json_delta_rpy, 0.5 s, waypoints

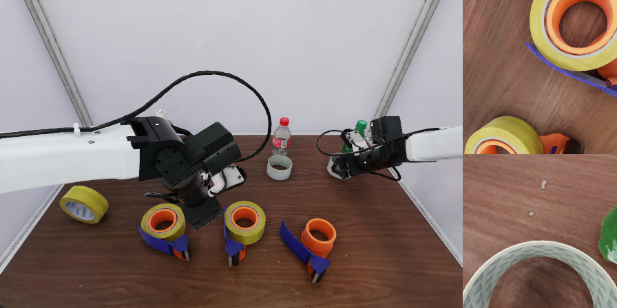R 496 -364 49, 61 20 -76, 31 -95 0, 78. L 255 69 151, 38 -10 -92, -82 -49 -29, 65. Camera -80 6 575, 77 0 -63, 0 -100 0

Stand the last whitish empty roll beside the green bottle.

{"right": {"position": {"x": -3.6, "y": -2.4, "z": -15.5}, "rotation": {"roll": 0.2, "pitch": 1.3, "yaw": -2.0}, "grip": 0.77}, "left": {"position": {"x": 31.3, "y": 165.0, "z": -8.6}, "rotation": {"roll": 27.8, "pitch": 18.9, "yaw": -14.6}, "grip": 0.71}}
